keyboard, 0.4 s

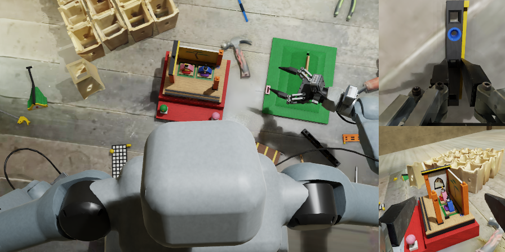R 276 1247 365, -90 19 40, 43 9 90, 80. L -446 1525 -2, 1 100 2, 71 1 -70, 15. Camera 1544, 0 99 17, 100 0 0

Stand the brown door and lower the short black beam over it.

R> a29 f12 s21 k3 q3 x44 L> d15 r33 w7 q2 l3 x15
